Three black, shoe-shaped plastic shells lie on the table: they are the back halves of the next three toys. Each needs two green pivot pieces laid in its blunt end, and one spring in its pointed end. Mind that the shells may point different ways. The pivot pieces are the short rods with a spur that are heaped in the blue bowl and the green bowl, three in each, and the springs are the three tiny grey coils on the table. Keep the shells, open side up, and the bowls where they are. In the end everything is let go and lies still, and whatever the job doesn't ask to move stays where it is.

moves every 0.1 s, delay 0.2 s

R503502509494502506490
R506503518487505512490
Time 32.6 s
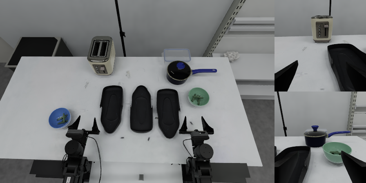C563 R571695308502499600600501498087 L423699310507511599600500493088

R509500525481510521484
R510499528477514527489
R510504527474519530485
R509509524472522530489
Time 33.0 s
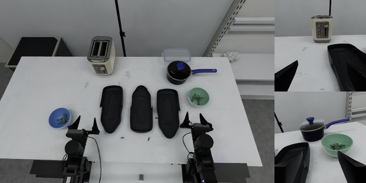C563 R574697316507521598598518489070 L423699310507511599600500493088

R509511520472526528484
R509511518473529526489
R509511517474532523485
R509510516474534521490
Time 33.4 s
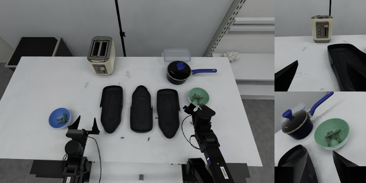C563 R577698327518557580578542453050 L423699310507511599600500493088

R509510516475537517485
R510510515475539514489
R512510516476541509494
R513510516476542505500
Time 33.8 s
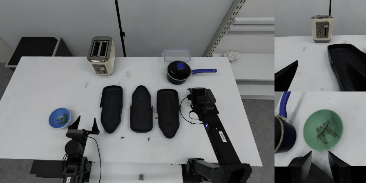C563 R580700336526584547538536415031 L423699310507511599600500493088

R513509514479536501500
R512508510482529499500
R509505501488517498500
R505505493492507497500
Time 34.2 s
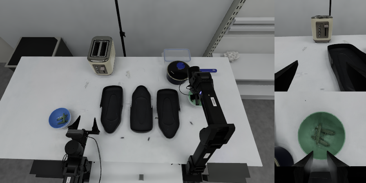C563 R583703346532594511491514401028 L423699310507511599600500493088

R503502493496502497500
R503502497497500498500
R502503497497500498500
R502503497497500498500
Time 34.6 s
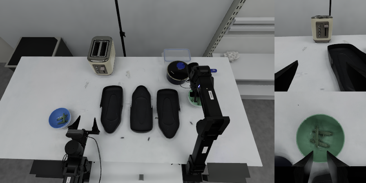C563 R585703347533595502481509402028 L423699310507511599600500493088

R502503497497500498500
R501502498
hold
hold
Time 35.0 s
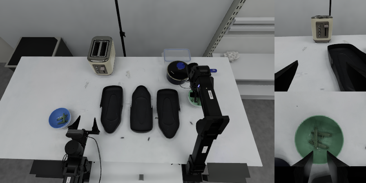C563 R585704346534594500481507402028 L423699310507511599600500493088

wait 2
R510512505499499507500
R520525510497499514500
R526533509497499516500
R528534506498498513500
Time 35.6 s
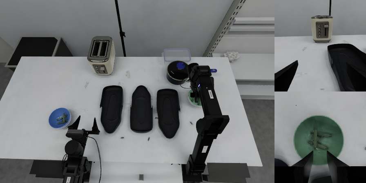C563 R587706346530595498481504402028 L423699310507511599600500493088

R517528503500497508500
R510526502501498504500
R504517502
R501508503
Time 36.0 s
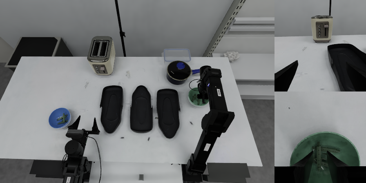C563 R597719347518598495480498402028 L423699310507511599600500493088

R500503503502499501472
R500501501501499501472
R500499501501499502486
R499499501501500501492
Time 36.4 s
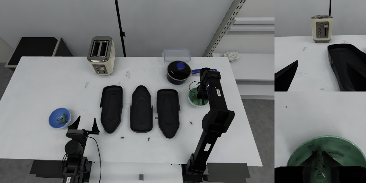C563 R598722348518598495481499402011 L423699310507511599600500493088

R499499501501500501492
R500499501501500501492
hold
hold
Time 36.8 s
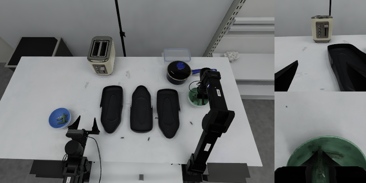C563 R598722348518598495481499402008 L423699310507511599600500493088

hold
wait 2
R500487500
R500473500
R496461499501497500491
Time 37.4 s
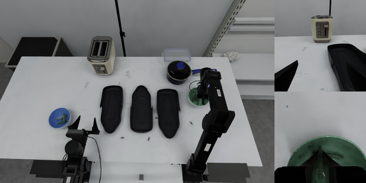C563 R598721348517598496481500402009 L423699310507511599600500493088

R491458497502494500491
R472469499501482501491
R455480502500471502491
R444496504498461503491
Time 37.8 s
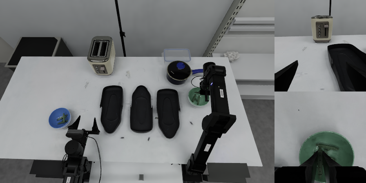C563 R596707349517598501487503401009 L423699310507511599600500493088

R444504504498457503491
R447509505500456502491
R448511507503455502491
R448512508504455502491
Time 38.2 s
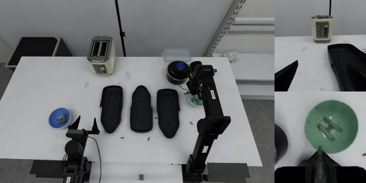C563 R576706350512599506534502406009 L423699310507511599600500493088

R448513509505455502491
R445517509505456502491
R443520509506457502491
R457525507505468502491
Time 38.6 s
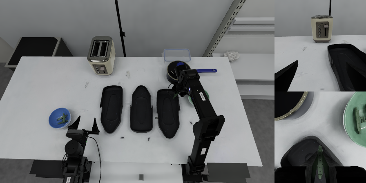C563 R556711352503599513579506439009 L423699310507511599600500493088

R472530506504478501491
R488525506503490500491
R493519505502496501491
R496510504
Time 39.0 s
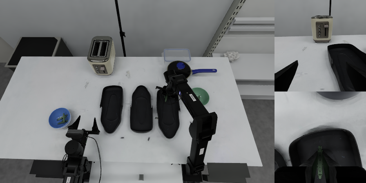C563 R542721353496598517596509473009 L423699310507511599600500493088

R497504503
R498501503
R498501503
R498501503
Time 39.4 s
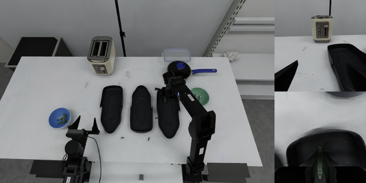C563 R541724353495598518596510475009 L423699310507511599600500493088

R498501503
R499500502
hold
hold
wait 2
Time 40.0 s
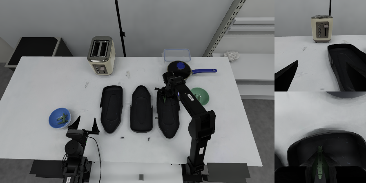C563 R541724354494598518596510475009 L423699310507511599600500493088

R500500500501500500518
R500500500500500500518
R500499500500500499513
hold
R500487499
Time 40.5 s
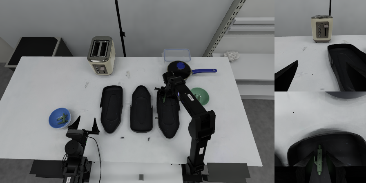C563 R541724354494598519596511475025 L423699310507511599600500493088

R500474499
R511467497499501498500
R523467493498501496500
R547473489495502492500
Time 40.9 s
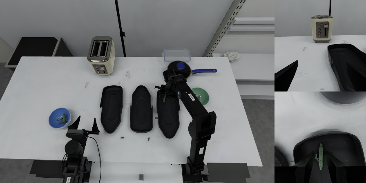C563 R541718354494598519596510475025 L423699310507511599600500493088

R563478486493502489500
R572485484491501488500
R572488483489499488500
R570491484488500490500
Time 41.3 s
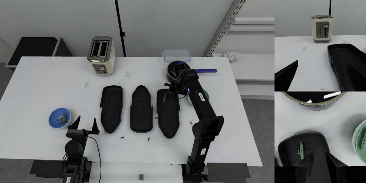C563 R559708351504599513596500472025 L423699310507511599600500493088

R568495484488502492500
R552503486490503495500
R537507489493502497500
R516505494497500499500
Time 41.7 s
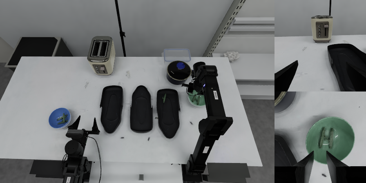C563 R585705346515599500594486469025 L423699310507511599600500493088

R506502497
hold
hold
hold
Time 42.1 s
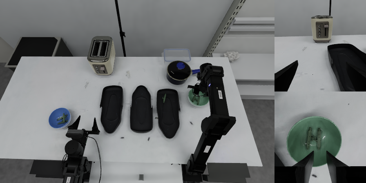C563 R592707344516599496594483469025 L423699310507511599600500493088

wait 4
R502513504499501500500
R504525508498502500500
R507534512498502500500
R510536514
R509531510
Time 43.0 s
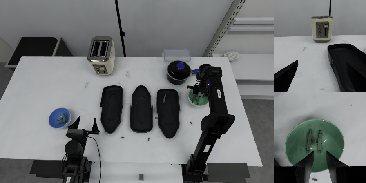C563 R592712346516599495594483469025 L423699310507511599600500493088

R508527506
R505517503
R503511502
R502505501499500500474
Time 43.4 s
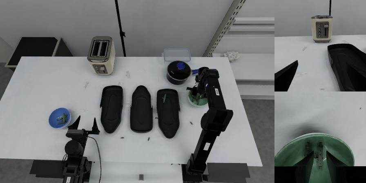C563 R595723349516598494593483468025 L423699310507511599600500493088

R502503501499500500474
R501502500499500500488
R501502499499501500491
R501502499499501500492
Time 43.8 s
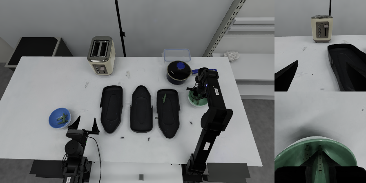C563 R596724349516598494593483468008 L423699310507511599600500493088

R501502499499500500491
R501502500
R501502500
R501502499
R501502499
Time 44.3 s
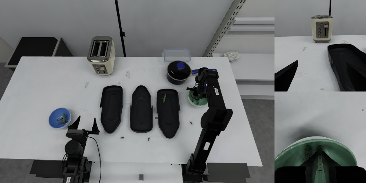C563 R596724349516598494593483468008 L423699310507511599600500493088

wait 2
R501488500
R501476500501500500492
R496459500504499499492
R491449499506498499492
R470453500506492499492
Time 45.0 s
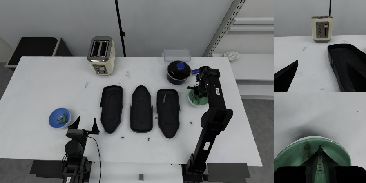C563 R596720350517598494593482467008 L423699310507511599600500493088

R452464501504488499492
R435480502502484499492
R431488502502483499492
R430497503502483499492
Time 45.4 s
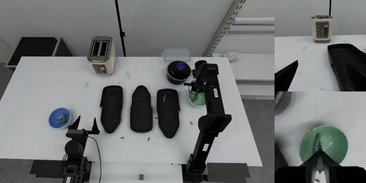C563 R584705350519598502596482478008 L423699310507511599600500493088

R431503503502483499492
R442518503500486499492
R452530503498489499492
R473537503497495499491
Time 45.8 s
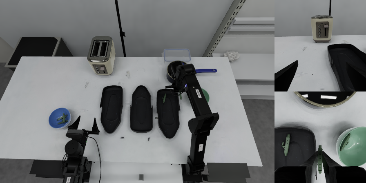C563 R558706351519598507598481501008 L423699310507511599600500493088

R487539502498498499491
R496527503
R497517504
R497505503
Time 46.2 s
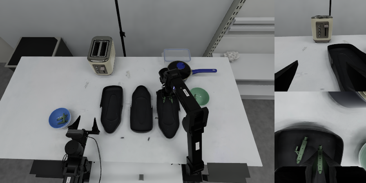C563 R548721351521598503597479509008 L423699310507511599600500493088

R498500502
R498497501
R498497500
R498497500
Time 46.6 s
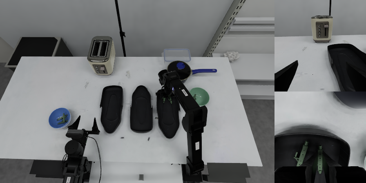C563 R548725352521598504597479509008 L423699310507511599600500493088

R498496501
R498496501
R499497500
R499498500
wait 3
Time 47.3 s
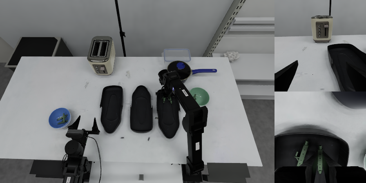C563 R548724352521598505597479509008 L423699310507511599600500493088

R499500500500500500514
R499500500500500500514
R500499500500500500510
hold
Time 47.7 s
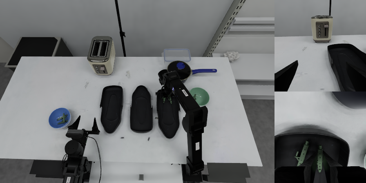C563 R548724352521598505597479509015 L423699310507511599600500493088

R501487500
R501476500
R504465498501501501500
R507460496501502502500
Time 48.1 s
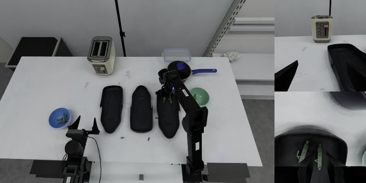C563 R547720352520598506597479508021 L423699310507511599600500493088

R524466493500509507500
R540474491500515511500
R554489489498521515500
R562498489496525518500
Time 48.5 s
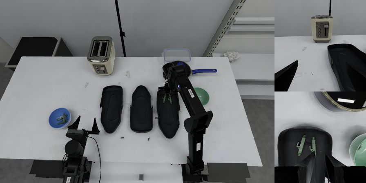C563 R552707352515599507599485502021 L423699310507511599600500493088

R559504490498525520500
R557505490501524520500
R545503493503519515500
R535501496503514510500
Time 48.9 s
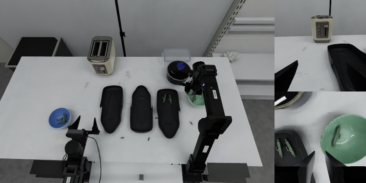C563 R578706347495600502595505469021 L423699310507511599600500493088

R515500499502506505500
R504500500501502503500
R497500501
R498499500
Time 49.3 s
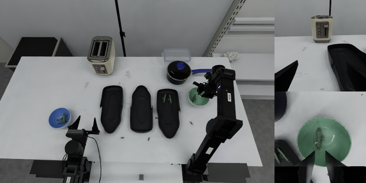C563 R590707346486599506587516453021 L423699310507511599600500493088

hold
hold
hold
hold
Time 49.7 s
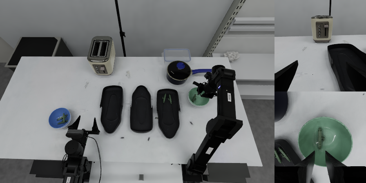C563 R590707346485599507587517453021 L423699310507511599600500493088

hold
hold
R498513498500500500505
R495525496500499500505
R493532498
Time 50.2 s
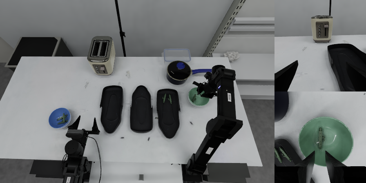C563 R589707345484598507587517453022 L423699310507511599600500493088

R491532499
R493527502
R495523504
R497515505
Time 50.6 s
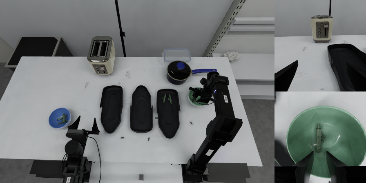C563 R587719343483598505587517454025 L423699310507511599600500493088

R498509504
R499504503501501499474
R499502501500501500474
R499501501500500500487
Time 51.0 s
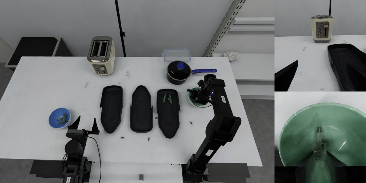C563 R586724343484598507587518455019 L423699310507511599600500493088

R499501501500500500492
R499501500500500500492
R500501500500500500492
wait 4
R500488501
R500475500
R495460498
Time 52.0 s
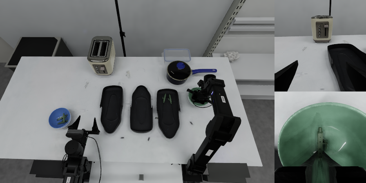C563 R586724344484598507587518454008 L423699310507511599600500493088

R491452494
R472459484498497499491
R456469474496495498491
R443482469495492497492
